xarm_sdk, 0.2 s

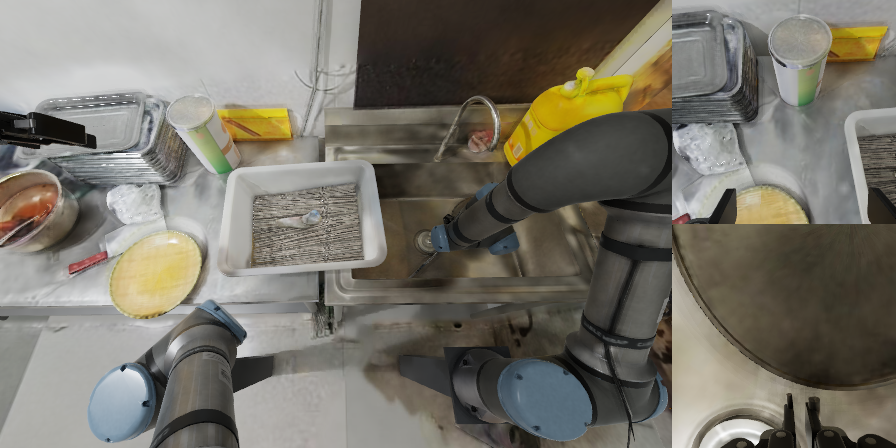R 467 -450 -197, 0 0 -100, -76 -65 0, 11. L 381 421 427, 49 0 -87, -2 -100 -1, 88. Camera 80 -8 757, 42 0 -91, -1 -100 -1
right.set_servo_cartesian([467.5, -449.6, -197.4, 180.0, -0.2, -49.7])
right.set_gripper_position(107)
left.set_servo_cartesian([381.0, 421.3, 427.5, -179.4, -29.2, -1.3])
left.set_gripper_position(850)

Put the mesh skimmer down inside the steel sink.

right.set_servo_cartesian([467.5, -449.6, -209.6, 180.0, -0.2, -49.7])
right.set_gripper_position(4)
